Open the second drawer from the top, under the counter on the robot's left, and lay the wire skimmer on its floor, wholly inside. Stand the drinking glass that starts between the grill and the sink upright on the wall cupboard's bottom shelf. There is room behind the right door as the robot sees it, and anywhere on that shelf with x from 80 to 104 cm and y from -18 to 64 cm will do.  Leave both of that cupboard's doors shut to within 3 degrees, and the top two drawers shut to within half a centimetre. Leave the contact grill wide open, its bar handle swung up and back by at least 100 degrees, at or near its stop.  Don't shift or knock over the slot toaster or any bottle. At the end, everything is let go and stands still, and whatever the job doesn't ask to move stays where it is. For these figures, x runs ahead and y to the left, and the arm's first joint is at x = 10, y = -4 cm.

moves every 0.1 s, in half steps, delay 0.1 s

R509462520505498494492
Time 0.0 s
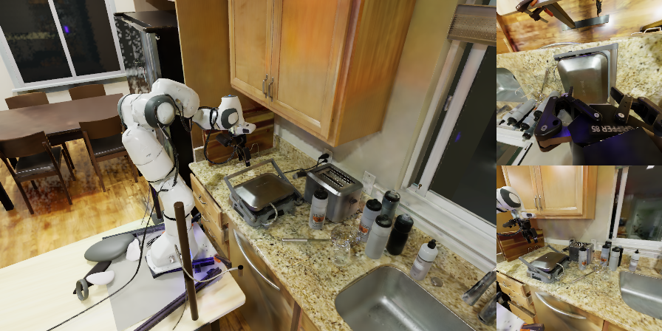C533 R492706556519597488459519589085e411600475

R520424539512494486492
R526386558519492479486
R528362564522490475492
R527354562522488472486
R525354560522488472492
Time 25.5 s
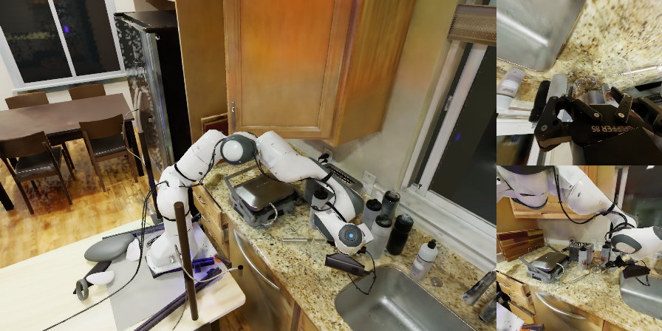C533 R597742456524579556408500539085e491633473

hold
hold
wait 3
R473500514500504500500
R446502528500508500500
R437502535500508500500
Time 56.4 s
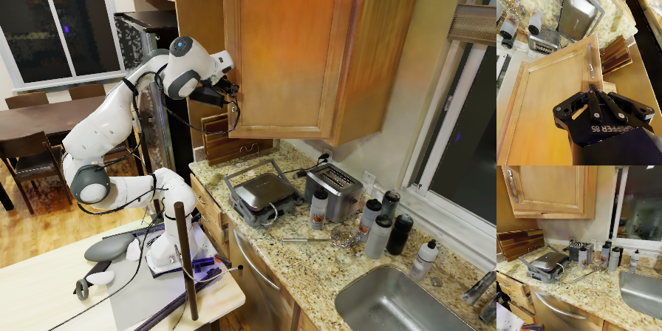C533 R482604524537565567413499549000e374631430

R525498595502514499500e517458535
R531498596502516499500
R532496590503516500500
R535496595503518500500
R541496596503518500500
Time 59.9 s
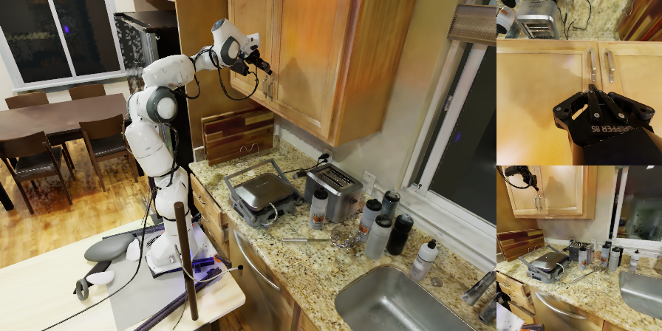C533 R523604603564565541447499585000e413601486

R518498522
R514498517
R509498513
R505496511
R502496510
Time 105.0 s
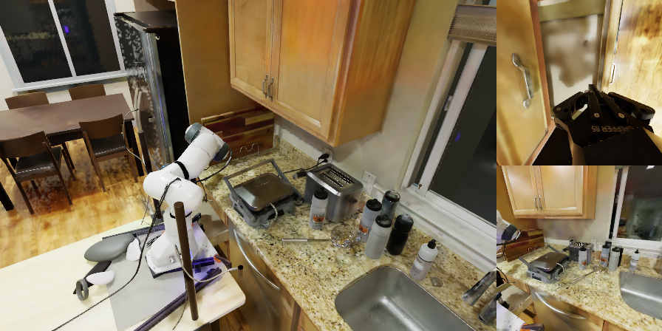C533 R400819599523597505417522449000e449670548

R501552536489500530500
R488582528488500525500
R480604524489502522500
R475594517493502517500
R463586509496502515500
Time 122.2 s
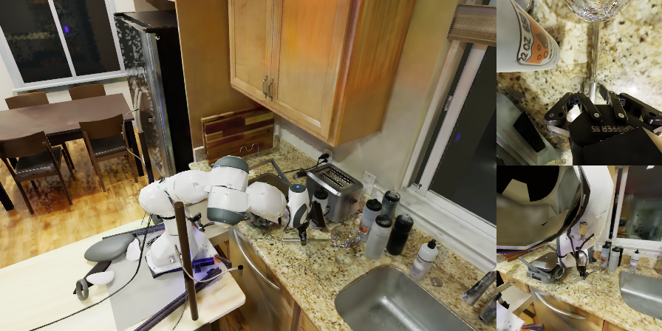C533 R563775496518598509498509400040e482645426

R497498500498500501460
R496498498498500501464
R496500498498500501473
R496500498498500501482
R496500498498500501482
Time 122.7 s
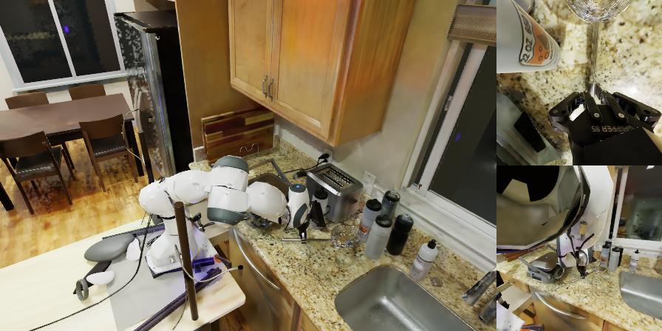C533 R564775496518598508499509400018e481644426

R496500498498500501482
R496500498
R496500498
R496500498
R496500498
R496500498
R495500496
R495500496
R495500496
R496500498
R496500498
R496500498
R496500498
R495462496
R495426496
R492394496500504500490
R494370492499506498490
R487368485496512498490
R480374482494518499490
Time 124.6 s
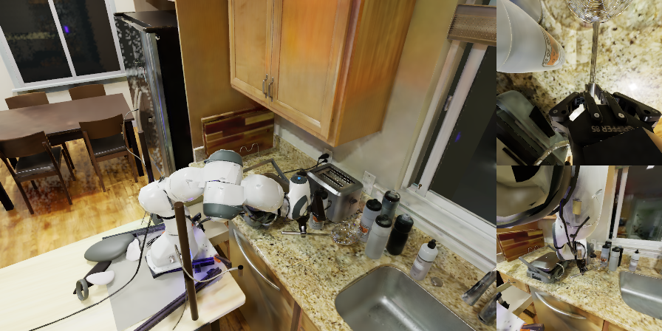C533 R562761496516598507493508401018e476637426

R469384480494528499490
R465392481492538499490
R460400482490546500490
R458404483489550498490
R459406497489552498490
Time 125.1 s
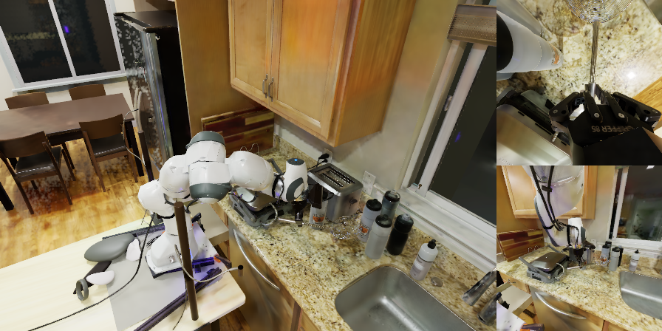C533 R556746495515599501473505404018e466624430

R460408509489554498490
R463412534490554497490e446436562
R466414553492554496490e456446563
R472424568494550495490
R480430575498544494490
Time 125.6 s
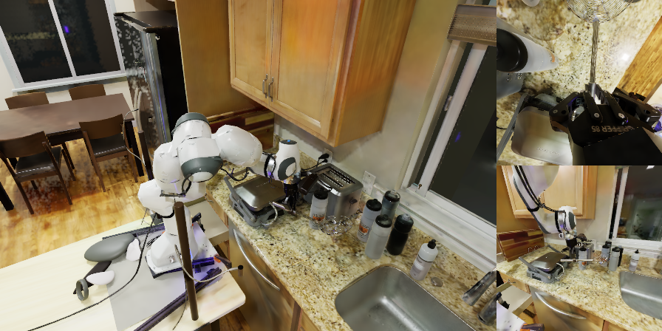C533 R545731503511599489441498420018e457612441

R485436576498540494490
R499450554500528493490
R502452558501524494490e499488533
R503448567501524494490e504492529
R499442582504528495490
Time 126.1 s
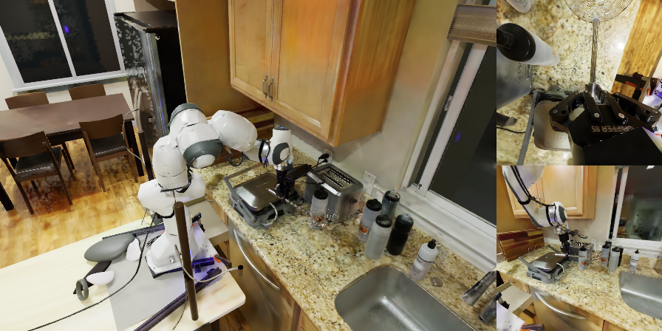C533 R539726513509598485427497432018e455608449

R505446570504520495490
R502448572504518495490
R497450576501518494490
R491448585502520496490
R500452569501514494490e505494531
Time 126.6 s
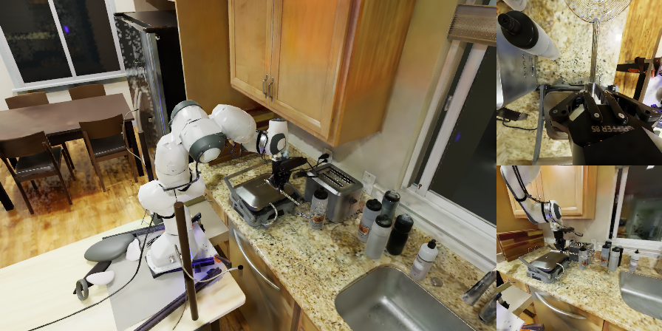C533 R534722525507599485419497442018e457607454

R496454571503512493490e504496529
R491456577503510493490
R482456586505510497490
R491460570505508497490
R490460573504508495490e505498531
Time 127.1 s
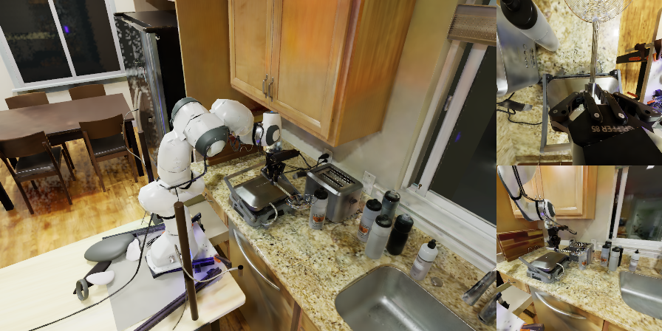C533 R527720538507598483415497447018e458607460

R488462577504508495490e506498533
R481462587503508498490
R489464571503506498490
R489464574503506498490
R488462577505506497490
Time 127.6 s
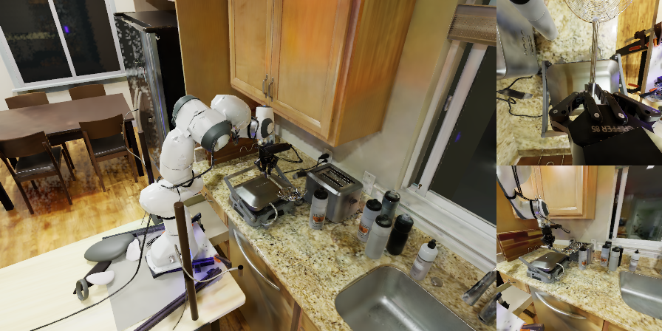C533 R519718551506598483413497450018e459606467

R482462586505508497490e507502541
R490464573504506495490e509504533
R487464575503506498490
R485464579503506498490
R479464588504508499490
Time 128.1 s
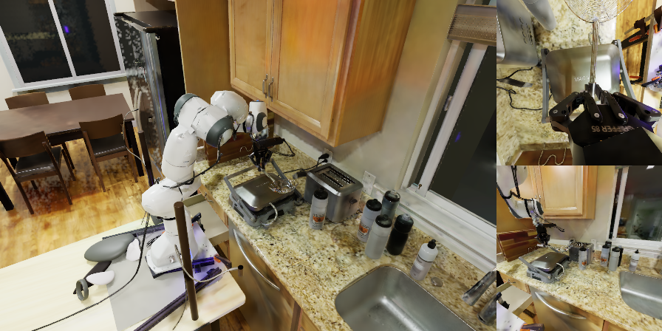C533 R512717563507598482412498453018e460607474

R487466575504506499490
R481466577504506499490
R477468578504506499490
R468468586506506501490
R476472571506506501490
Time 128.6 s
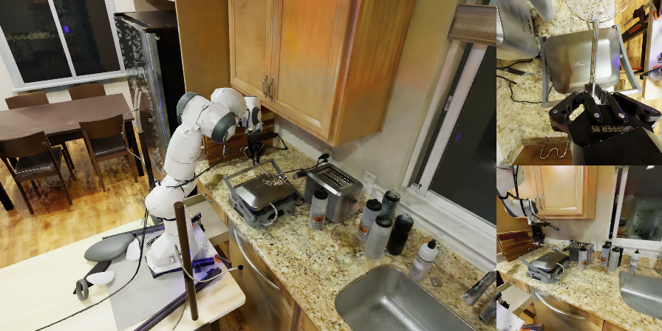C533 R505715575508598481410499456018e461608481

R470474572507506503490
R465478571506506505490e533522526
R456480580506504505490e538528530
R468482566506504505490
R464486567506502505490
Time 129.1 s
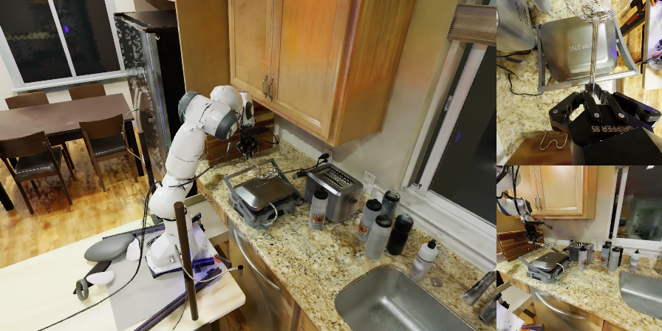C533 R496713585509598481409500458018e461609487

R461488567505502504490
R452490571505502504490
R467490560505500504490
R462490561
R461492562
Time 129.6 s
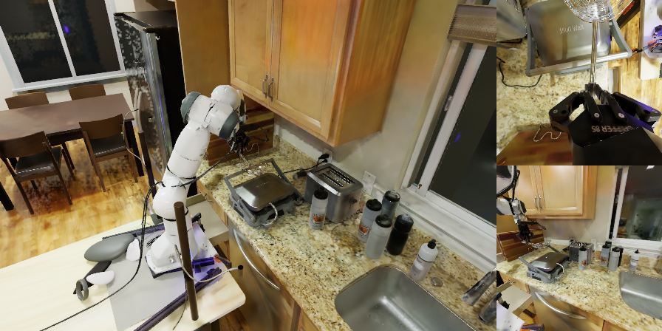C533 R483714594507598481409499458018e463612493

R450492567
R463492558
R461492559
R459494563
R451494569
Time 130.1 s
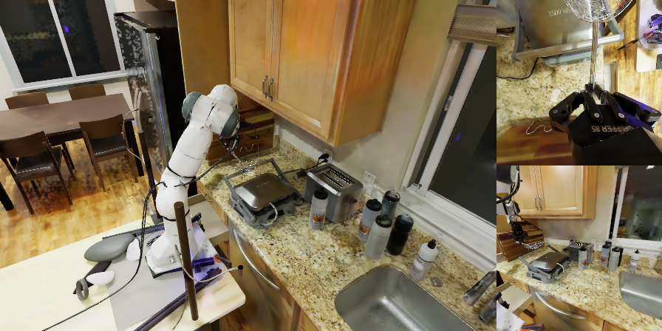C533 R472714601507598482409498458018e462613498

R464494560
R459496563
R457496564
R448498571
R462496561
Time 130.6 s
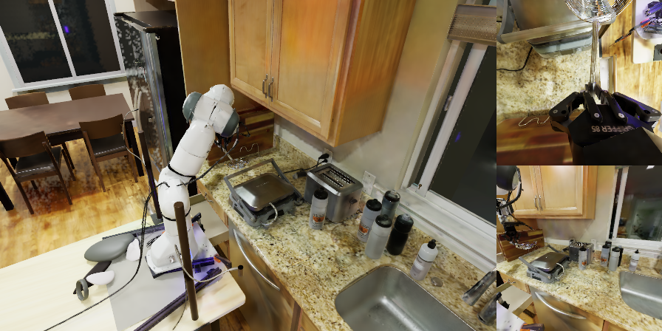C533 R460715608507598482409499458018e462616504

R459498563
R456498566503500500490
R446500572
R461500562e512544552
R455508561e511546554
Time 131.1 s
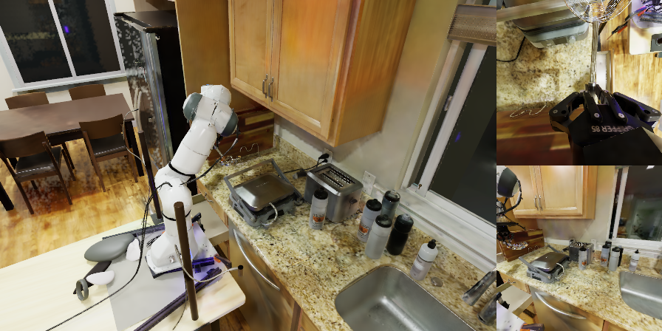C533 R447715616508598482409499458018e460620512

R454514559504500502490
R449520560
R442532556502498503490
R438540551
R443544545
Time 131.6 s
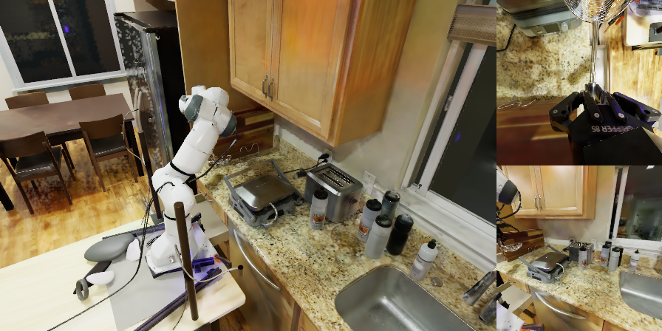C533 R434719621508598483410500457018e459625520

R448554537502498503490
R450562533
R450568530505498504490
R466552531507498503490
R465556527507498503490
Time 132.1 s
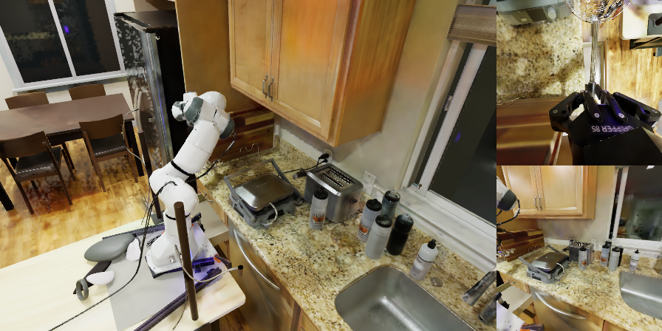C533 R422729622508598480411499455018e456630527

R462560522508496501490
R453570521510496503490
R462560519508496504490
R459564519507498503490
R458566517507498503490
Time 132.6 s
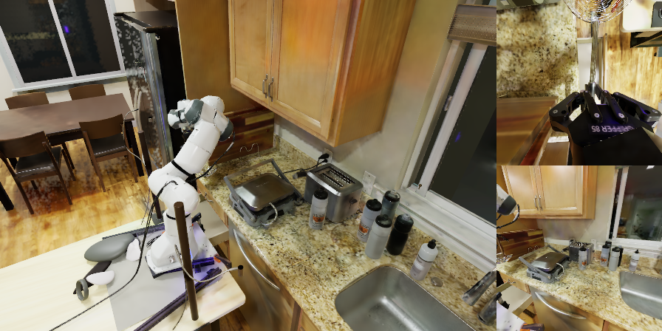C533 R413740621509598481412499453018e455634531

R451574517508496501490
R459560519508496504490
R461566518508496504490
R464572518508498504490
R461582518508498504490
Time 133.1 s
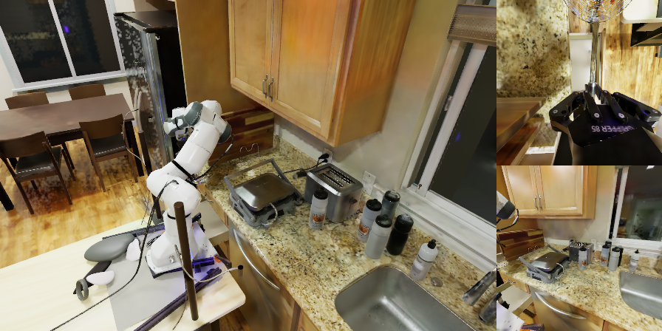C533 R405751620509598481413499451018e453639536

R471564518507498503490
R473572517507498503490
R475576517508498504490
R474588518508498504490e502560528
R476600515508498504490
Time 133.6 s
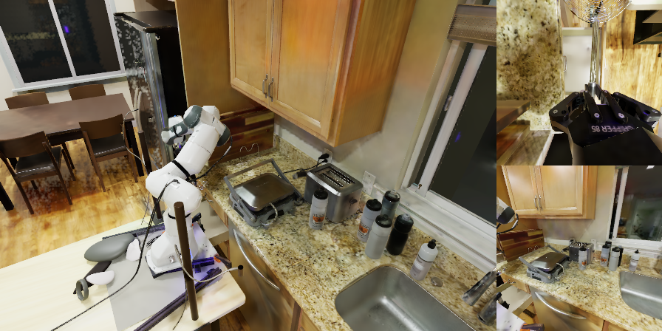C533 R399765618510598481414499450018e451646540

R479606512506498505490
R483604514506498505490
R488582518506500505490
R490570524506500505490
R491558529508500504490
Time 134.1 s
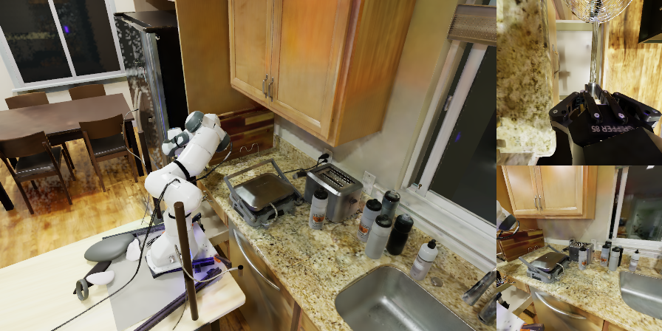C533 R397781614510598481414499449018e451654544

R492552530508500504490
R494548529508500504490
R492544527508500504490
R494538529507500503490
R494534529507500503490
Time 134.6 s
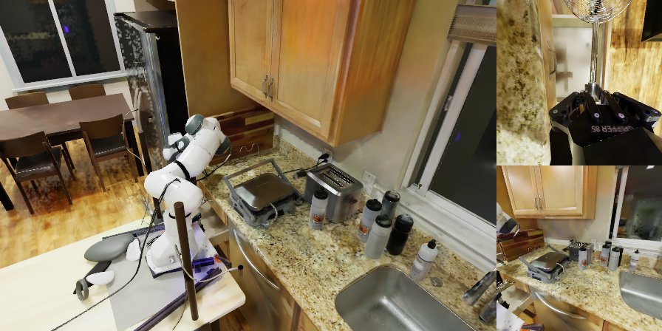C533 R396788614510598481414499448018e450659546

R494532529507500503490
R494532529508500504490
R494532529508500504490
R495528528508500504490
R495522528508500504490
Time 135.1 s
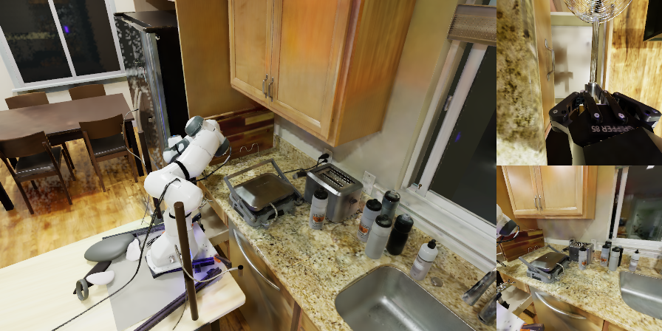C533 R396791614510598481415499448018e450661546

R495516531508500504490
R495512531507500503490
R495512531507500503490
R495512528507500503490
R495512523507500503490
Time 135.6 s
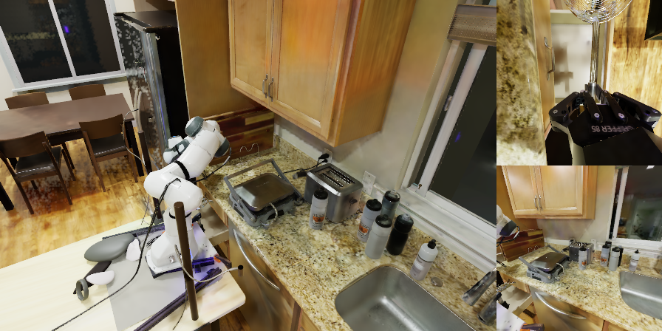C533 R396792615510598482415499448018e450662547

R496510515
R499506508
hold
hold
hold
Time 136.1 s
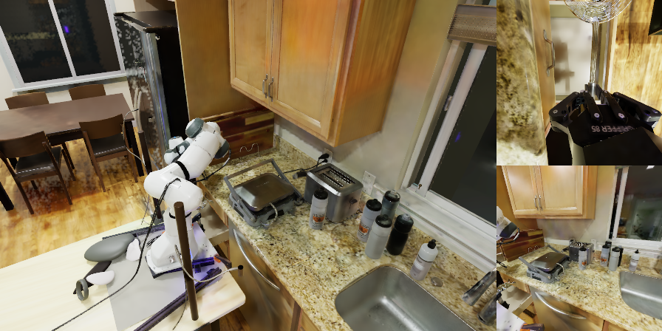C533 R395794618508598485414499448018e449664547

hold
hold
hold
R502496499
R502496499
R502496499
R502496499
R502496499
R502496499
R502496499
R502498499
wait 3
R501528492
R504558485
R503582480
R498604480
R495614482
R494610487
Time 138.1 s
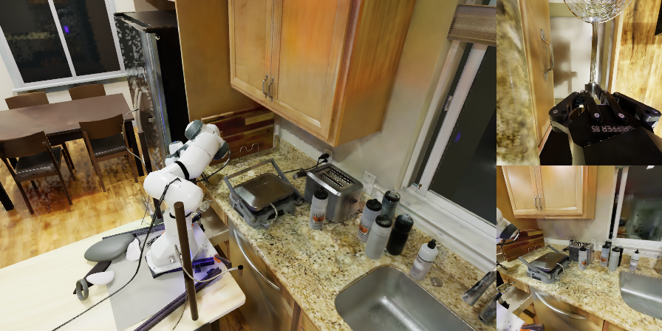C533 R397802615511598485415501447018e448667548

R492610496
R493612500
R491602504
R491606504
R491610504
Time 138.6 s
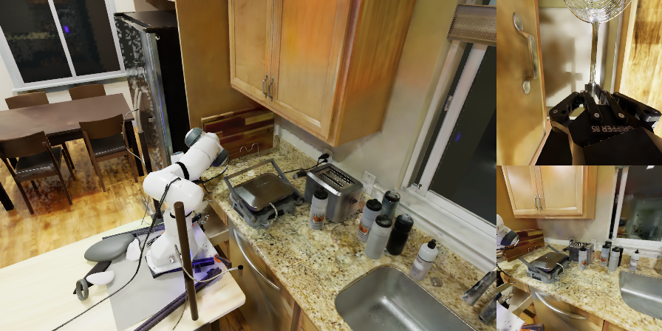C533 R398819612510598485415501447018e446678550

R492598506
R492604506
R492608506
R492594506
R493592505e456576497
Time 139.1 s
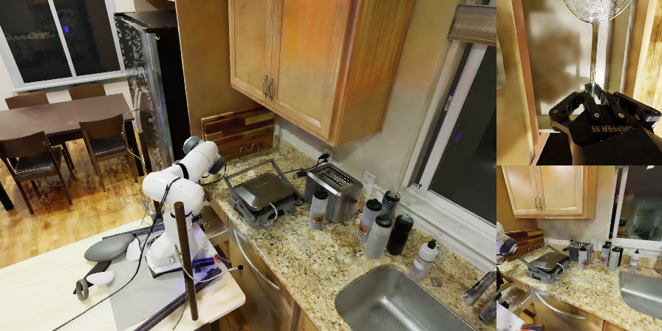C533 R398833612510598485414501449018e442689550

R493586505e455570495
R495578503
R491568501496498505490
R490562500496498505490
R492556499495500506490
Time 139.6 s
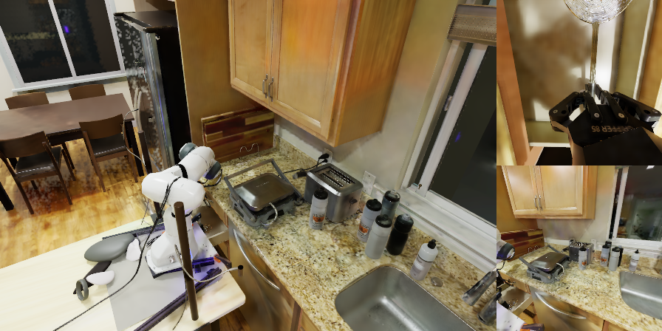C533 R398844613511598486415503448018e437697550

R494554495495500506490e464544494
R494544495495500506490e465532495
R494542495496498505490
R492540496
R493540493
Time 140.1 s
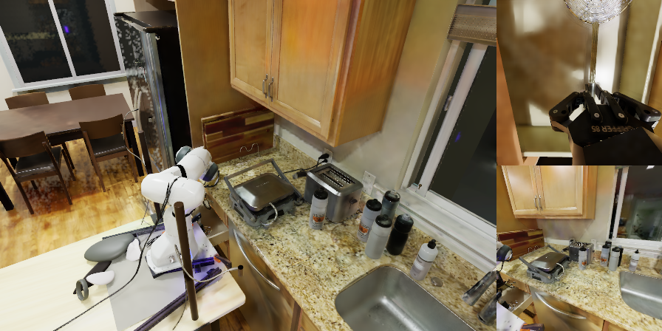C533 R398848613511598486414502448018e433700550

R494542492496500505490
R496540491496500505490e478532493
R495536489496500505490e480528492
R495532489496500505490
R493526490496498505490
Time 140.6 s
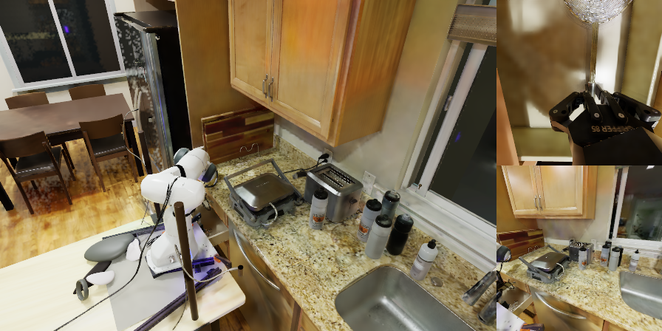C533 R398850613511598486414502448018e431702550

R496524491496498505490
R496524491496498505490
R496524491
R495520493
R498512497
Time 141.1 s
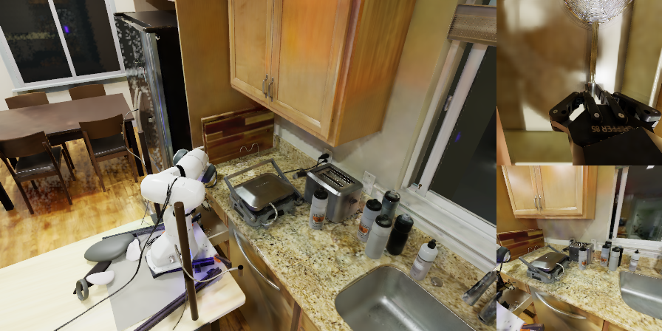C533 R397852612509598485415500448018e430703549

R498504501
hold
hold
hold
hold
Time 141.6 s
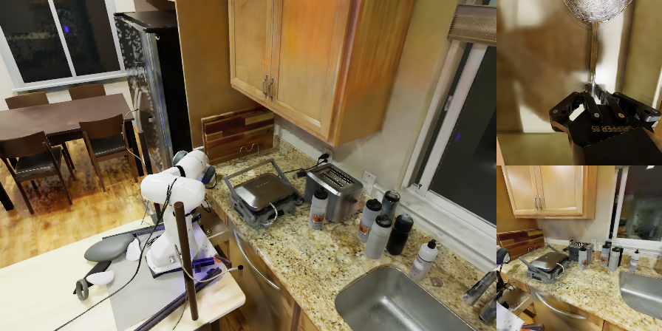C533 R397853612509598485415500448018e429705549

hold
R500498497499502498524
R500498497499502498524
R500498497499502498524
R500498497499502498516
R500498497499502498507
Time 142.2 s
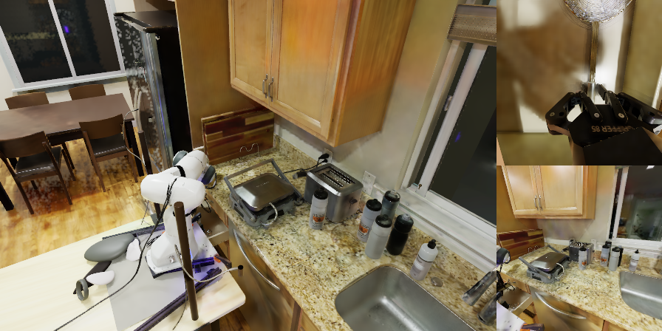C533 R397853612509598485415500448039e429705549

hold
hold
hold
hold
hold
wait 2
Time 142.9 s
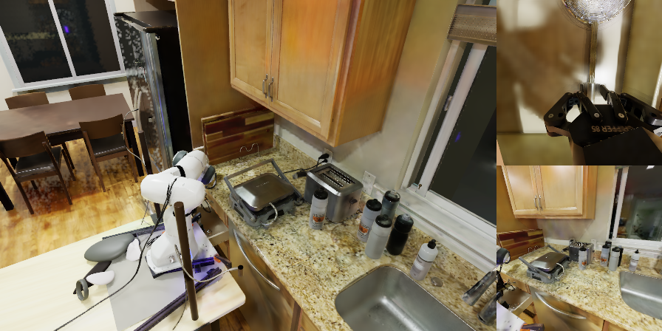C533 R397853612509598484414500448042e429705549

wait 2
R500468500
R500440500
R497410492504498502500
R496388483
R495374469508498504487
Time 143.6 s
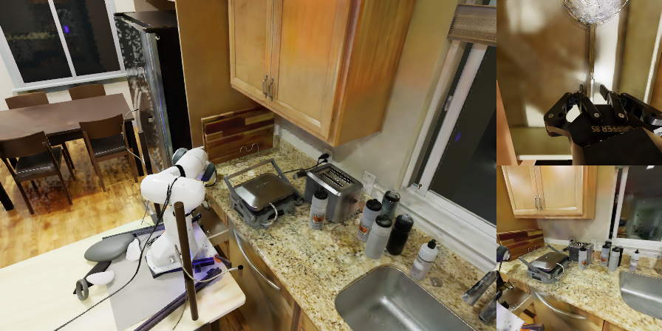C533 R396848614510598485414501449042e430699550

R496368459512498506487
R494364446517496507476
R493362434520496508485
R498396438515496507486
R506430447508496504495
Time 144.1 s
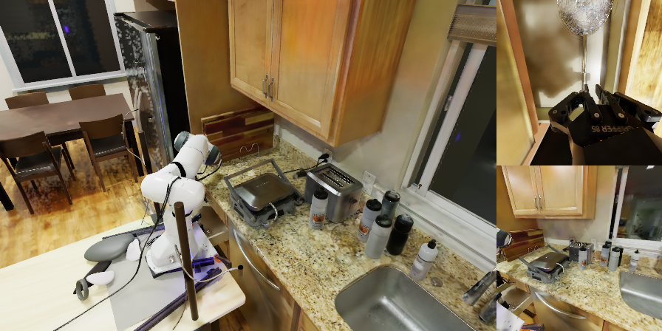C533 R392827612507600493414503450018e435679552

R510460459505496504500
R509482471505496504500
R507490478503496505500
R504494485503496505500
R505492489503496505500
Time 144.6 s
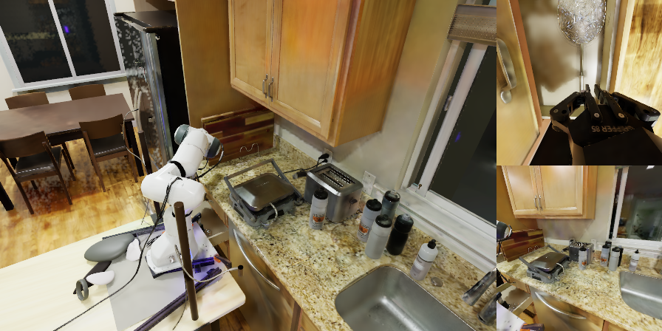C533 R393821607507600495414503449015e437669551

R503492493
R500494497
R500496500
hold
R498502504
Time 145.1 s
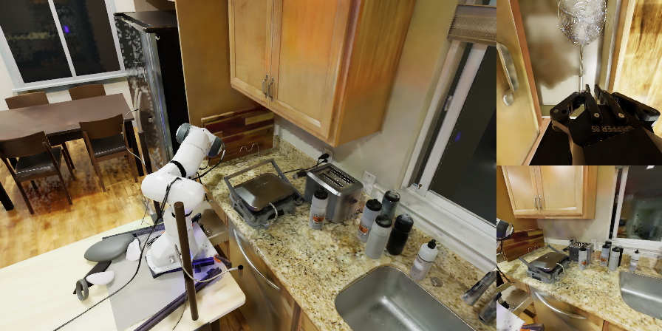C533 R394820606505600496415503448015e439668551

R497502502
R497504502
R497504502
R497504502
R497504502
R497504502
R500504503
R501504504
R502504503
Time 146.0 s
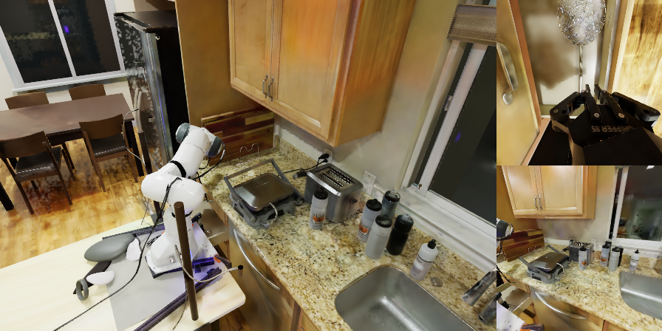C533 R393820606505600496415503448015e439667551

R502504503
R502504503
R500502503
hold
hold
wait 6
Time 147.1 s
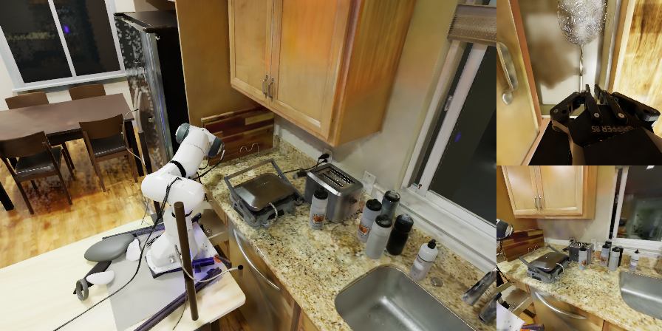C533 R393820606505600497415503448015e440668550

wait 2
Re525514497
Re551528493
Re574544487
Re591558483
R502502503e594568478
R501504502e589574474
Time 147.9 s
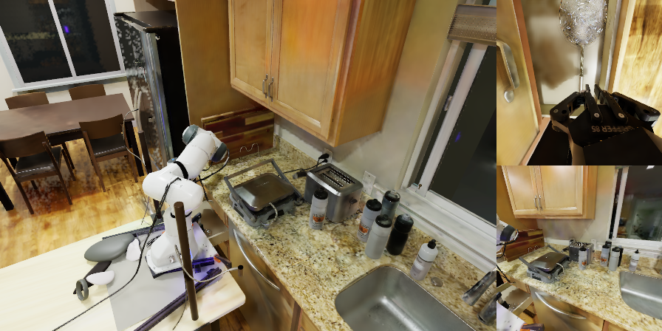C533 R394820606507600496415504448015e448674549

R496504501e565564478
R490504500
R490500500
R494496502
R500490503501498494500
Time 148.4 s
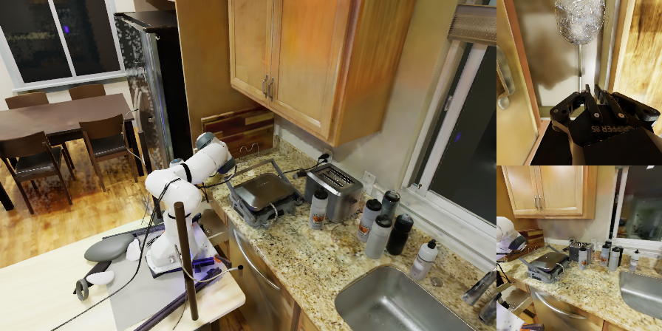C533 R393822606503600496414501449015e458682546

R505490504
R508494501
R508496501
R507498500
R507496500
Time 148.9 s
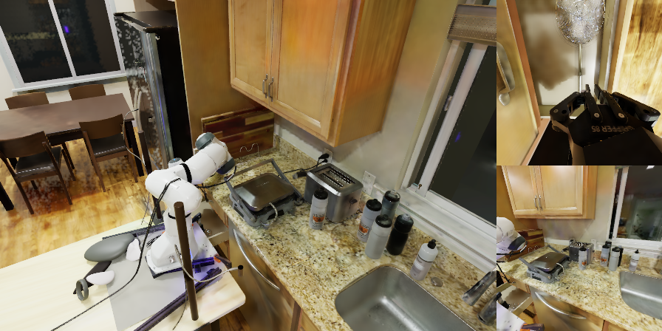C533 R393821606505600496414502449015e457683546

R506496498
R506496498
R506498498
R503498498
R502500496
R499500496
R499500496
